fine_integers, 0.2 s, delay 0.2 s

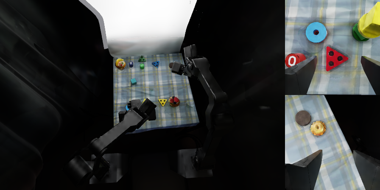R 483 -246 110, 37 -16 -91, -38 -92 0, 47. L 268 57 65, 41 2 -91, 5 -100 0, 66. Camera 51 33 875, 38 -1 -93, -5 -100 -1
48323,-24602,11032,29360,-5842,6228,4681,26821,5685,6548,-30589,-801,-6488,6561

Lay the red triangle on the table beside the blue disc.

48317,-24601,11026,29360,-5839,6225,4762,26818,5684,3873,-30609,-827,-6463,6563
